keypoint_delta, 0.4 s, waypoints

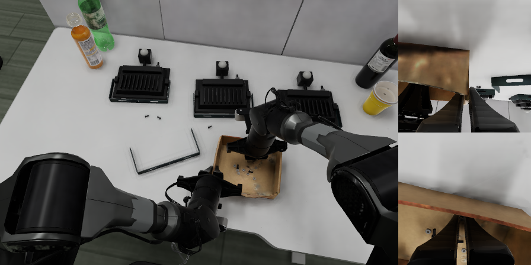R 140 689 279, 0 100 1, 100 0 2, 6. L 36 655 224, 18 68 71, -98 8 17, 6. Camera 705, 0 89 45, 100 0 0

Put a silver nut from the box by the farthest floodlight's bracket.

R503458495507500499497500499 L500500500504499499495500501
